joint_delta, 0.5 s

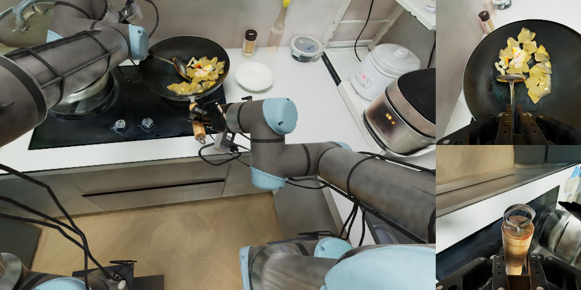R joints 87 -95 145 -175 -55 26, 438 -16 182, 50 55 -67, 9 73 67, 32. L joints 75 -64 88 -138 -111 244, 719 121 207, 26 -45 -86, -96 -17 -20, 10. Camera 34 4 742, 48 -12 -87, -14 -99 6

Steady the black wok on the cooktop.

R500500500500500500468 L465482590344510344490
